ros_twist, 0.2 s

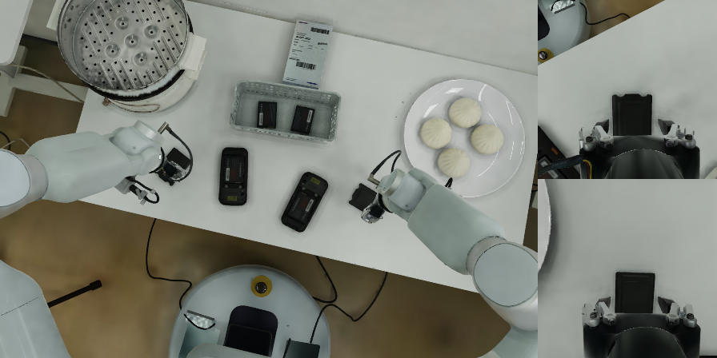R 469 -229 15, 2 7 -100, -95 33 0, 75. L 447 292 15, 6 -3 -100, 43 90 0, 76. Camera 317 -4 1233, 12 3 -99, 22 -98 -1

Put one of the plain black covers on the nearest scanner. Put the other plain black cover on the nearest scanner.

right_twist: {linear: {x: -0.001, y: 0.001, z: -0.004}, angular: {x: 0.00, y: 0.00, z: 0.00}}
right_gripper: {position: 0.075}
left_twist: {linear: {x: -0.001, y: 0.000, z: -0.003}, angular: {x: 0.00, y: 0.00, z: 0.00}}
left_gripper: {position: 0.075}
